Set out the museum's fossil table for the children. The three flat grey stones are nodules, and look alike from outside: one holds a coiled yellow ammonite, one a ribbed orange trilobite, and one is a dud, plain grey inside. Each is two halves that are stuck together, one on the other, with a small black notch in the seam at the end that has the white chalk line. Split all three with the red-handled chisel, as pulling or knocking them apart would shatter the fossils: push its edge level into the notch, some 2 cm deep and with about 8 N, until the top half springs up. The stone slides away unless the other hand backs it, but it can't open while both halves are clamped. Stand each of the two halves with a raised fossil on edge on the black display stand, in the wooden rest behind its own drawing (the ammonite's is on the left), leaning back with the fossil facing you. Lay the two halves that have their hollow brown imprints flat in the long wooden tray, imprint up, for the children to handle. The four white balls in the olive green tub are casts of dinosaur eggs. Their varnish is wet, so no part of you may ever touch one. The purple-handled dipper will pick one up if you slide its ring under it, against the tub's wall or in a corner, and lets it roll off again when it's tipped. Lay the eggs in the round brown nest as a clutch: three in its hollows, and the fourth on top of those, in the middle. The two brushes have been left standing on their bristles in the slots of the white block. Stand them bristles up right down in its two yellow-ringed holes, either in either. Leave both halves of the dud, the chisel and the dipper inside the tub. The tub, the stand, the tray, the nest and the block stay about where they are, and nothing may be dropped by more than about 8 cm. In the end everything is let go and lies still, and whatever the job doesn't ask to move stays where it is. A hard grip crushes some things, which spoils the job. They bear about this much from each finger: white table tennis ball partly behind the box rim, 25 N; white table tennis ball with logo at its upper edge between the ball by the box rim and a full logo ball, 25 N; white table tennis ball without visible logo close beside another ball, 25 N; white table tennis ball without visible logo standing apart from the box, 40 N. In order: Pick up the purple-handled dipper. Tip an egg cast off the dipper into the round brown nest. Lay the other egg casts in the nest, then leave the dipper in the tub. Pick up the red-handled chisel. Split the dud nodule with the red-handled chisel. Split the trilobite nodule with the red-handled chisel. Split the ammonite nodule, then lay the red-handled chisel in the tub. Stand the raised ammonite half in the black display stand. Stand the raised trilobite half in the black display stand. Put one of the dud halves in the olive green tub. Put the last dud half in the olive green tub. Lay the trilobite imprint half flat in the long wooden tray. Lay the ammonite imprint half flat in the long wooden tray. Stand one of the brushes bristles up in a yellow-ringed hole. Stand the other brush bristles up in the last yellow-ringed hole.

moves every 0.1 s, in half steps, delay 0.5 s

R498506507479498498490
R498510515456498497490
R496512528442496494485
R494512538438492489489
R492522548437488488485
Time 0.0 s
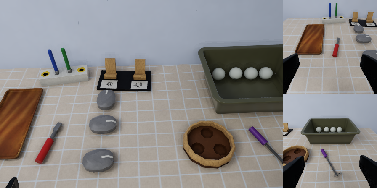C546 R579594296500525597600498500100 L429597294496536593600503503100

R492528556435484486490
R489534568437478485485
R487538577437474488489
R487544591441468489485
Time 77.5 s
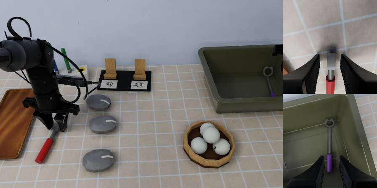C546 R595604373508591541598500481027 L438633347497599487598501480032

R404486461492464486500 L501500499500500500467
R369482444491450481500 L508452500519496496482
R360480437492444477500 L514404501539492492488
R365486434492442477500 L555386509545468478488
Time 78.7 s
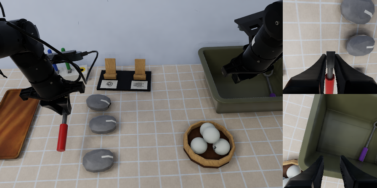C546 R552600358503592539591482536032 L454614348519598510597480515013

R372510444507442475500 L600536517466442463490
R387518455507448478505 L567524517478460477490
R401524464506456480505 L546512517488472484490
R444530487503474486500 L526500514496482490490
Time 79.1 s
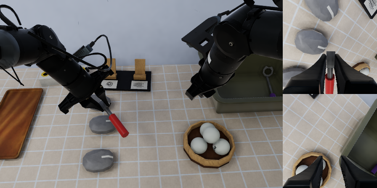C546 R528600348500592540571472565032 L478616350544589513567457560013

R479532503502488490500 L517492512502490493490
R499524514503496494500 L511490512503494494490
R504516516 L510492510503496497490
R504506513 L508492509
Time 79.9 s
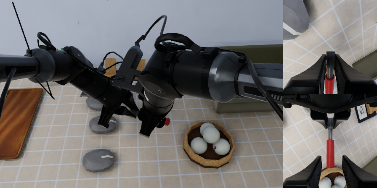C546 R503607339497590542538462584037 L491623351554583511540463584013

R507502507 L501496501
R507502505
R506502503
R503504500
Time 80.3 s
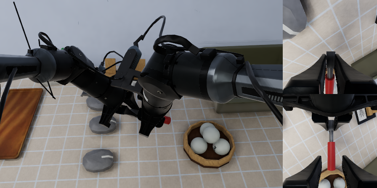C546 R502607339497590543538461584037 L492623352555583513539462584013

R503502500
R501502499
hold
R501526507
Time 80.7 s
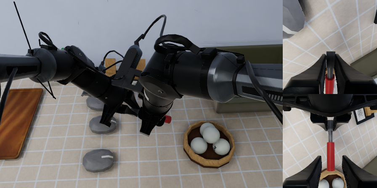C546 R503607340497590544538460584037 L492623352555583513539461584013

R502548517499500501500
R502554520
R499546520
R497528514
R497514511
R495504507
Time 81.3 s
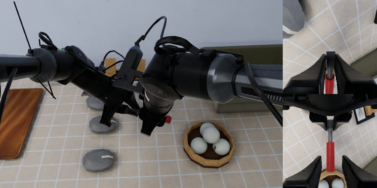C546 R503610341497590544537460584037 L492623352555583513539461584013

R497500506
R497496503
R497496503
R497496503
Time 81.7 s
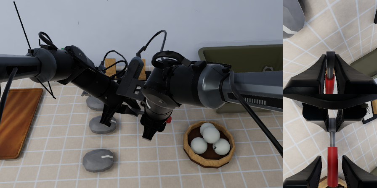C546 R504617343497590543537461584037 L492622352555583513539461584013

R497496503
R497496503
R497496503
R499496501
R499496501
R499496501
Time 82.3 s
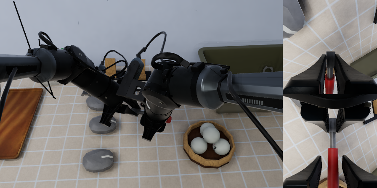C546 R504618344497590543538461584037 L492622352555583513539461584013

R499496501
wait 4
R500500500501500501462
R500500500501500501462
R500500500500500500478 L501500499500500500524
R500500497500500500483 L501500499500500500524
R500500497500500500483 L501500499500500500517
R500500497500500500483 L499504499
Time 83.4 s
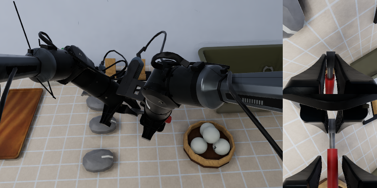C546 R504618344497590543538461584022 L492622352555583513539461584013

L499506499
L499504499
L499504499
L463482499510502502500
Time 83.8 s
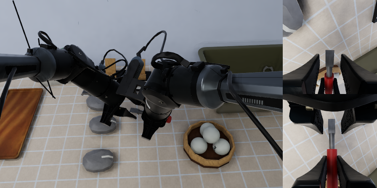C546 R504617344497590543538461584017 L492622352555582514538461584035

L427460497523504504500
R498498483486482505490 L415466475547514519489
R497498465473464509490 L415482459568520532489
R498508453465450516490 L419508436574530551485
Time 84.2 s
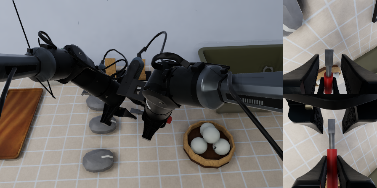C546 R504618344497590543538461584017 L492622352555582514538461584035

R498518448462446521490 L418522423574534565490
R496530446465446527490 L414530410563542580488
R495536445468446530490 L408536403556546593492
R494544446473450536490 L417536410539542586494
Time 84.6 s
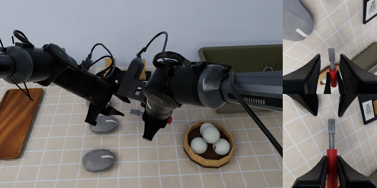C546 R504618342493592538532467588017 L481616348550582528546447571025

R492552447477454540490 L428536419527542579500
R486550456483468532490 L447526443513532559495
R480542467488478522490 L460520460505520541500
R475522479492490512490 L478510479501510521500
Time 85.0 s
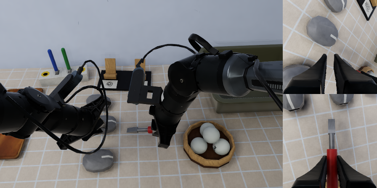C546 R504622333473595512508489599017 L468620333526582551579452537007

R475512488495496507490 L488506490501506510500
R481506491496498504490 L493504493
R483506491 L495504494
R486504494 L496504496
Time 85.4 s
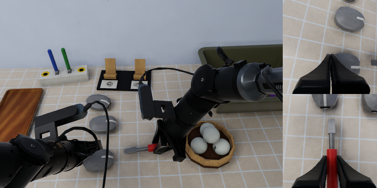C546 R503629326455589496488498599017 L459624322508582557597480515000

R487502495 L497504497
R490502498 L497504497
R490502498
R490502498
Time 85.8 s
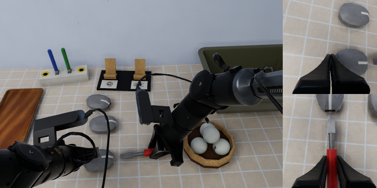C546 R501630325454589495487499599017 L458624321506582557598483513000

R493500498
R496500498
R496500498
hold
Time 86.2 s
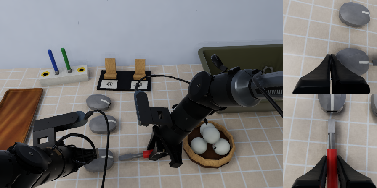C546 R501630325454588494487499599017 L457625320506582557598484513000

hold
hold
hold
R497498497 L501522501
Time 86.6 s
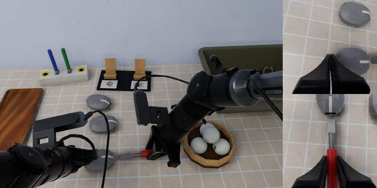C546 R500630325453588494487500599017 L458625320506582557598484512000

R494498497 L504542502
R490498495 L506544500
R490498495499502501490 L508534500
R490500495 L504520502
R492500497 L501512501
R492500500 L500508500
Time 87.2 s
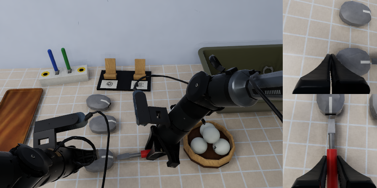C546 R499630325453588494487499599018 L457627320506582557598485513000

R492500500 L500504500
R493500501
R493500501
R496500504
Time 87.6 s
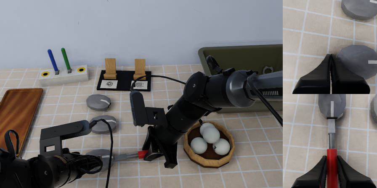C546 R498630324452588494486499599018 L458632320506582557598484512000

R497498503
hold
hold
hold
